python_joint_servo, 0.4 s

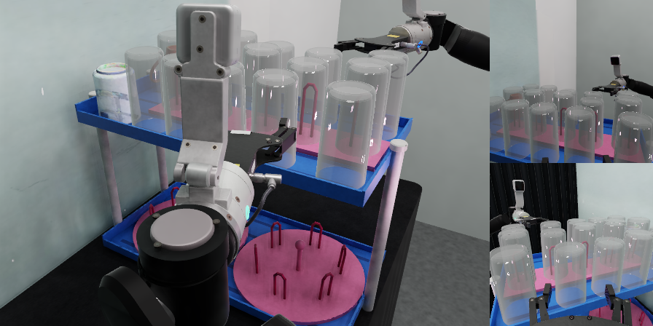R joints 2 67 11 -106 71 19 59, 397 -211 417, 35 94 0, 94 -35 -1, 70. L joints 2 62 -20 -111 -69 27 -56, 397 181 421, 34 -94 0, -94 -34 0, 71. Camera 165 589 631, 44 -75 -49, -86 -50 0
right.servo_j([0.029, 1.168, 0.194, -1.853, 1.244, 0.331, 1.038])
right.gripper.move(0.070)
left.servo_j([0.033, 1.086, -0.356, -1.935, -1.196, 0.477, -0.978])
left.gripper.move(0.071)

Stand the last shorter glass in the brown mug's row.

right.servo_j([0.000, 1.173, 0.232, -1.826, 1.239, 0.327, 1.077])
right.gripper.move(0.072)
